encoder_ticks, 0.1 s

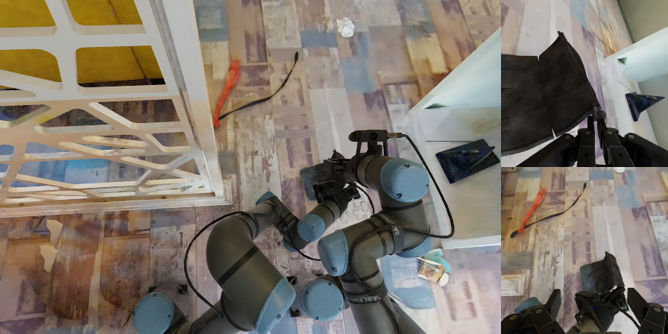R joints -74 -54 -112 -79 83 16, 370 -318 350, 46 -2 -89, -3 -100 1, 88. L joints -142 -130 -108 27 88 -64, 362 -441 65, 53 -71 -47, -9 -60 79, 9. Camera 103 -1 1144, 32 -6 -95, -7 -100 4
1206,1429,775,1148,2988,2229,88,436,574,824,2358,3049,1321,9

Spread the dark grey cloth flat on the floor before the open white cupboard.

1206,1429,775,1148,2988,2229,88,365,437,979,2350,3149,1261,0
